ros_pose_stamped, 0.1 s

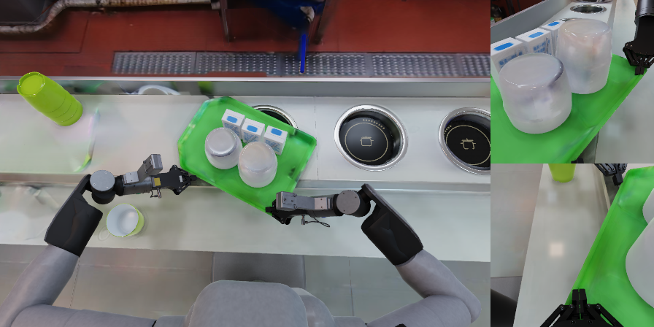R 293 -33 130, 4 78 -62, 100 -5 0, 0. L 394 203 132, 24 -81 -54, -96 -28 0, 0. Camera 153 0 1007, 31 4 -95, 1 -100 -4
right_pose: {position: {x: 0.2933, y: -0.0329, z: 0.1295}, orientation: {x: -0.653, y: -0.621, z: -0.314, w: 0.299}}
right_gripper: {position: 0.0000}
left_pose: {position: {x: 0.3937, y: 0.2028, z: 0.1322}, orientation: {x: 0.702, y: -0.526, z: 0.384, w: 0.288}}
left_gripper: {position: 0.0000}

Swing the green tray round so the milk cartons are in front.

right_pose: {position: {x: 0.2750, y: -0.0048, z: 0.1322}, orientation: {x: -0.629, y: -0.641, z: -0.309, w: 0.315}}
left_pose: {position: {x: 0.4089, y: 0.2133, z: 0.1324}, orientation: {x: 0.720, y: -0.502, z: 0.394, w: 0.275}}
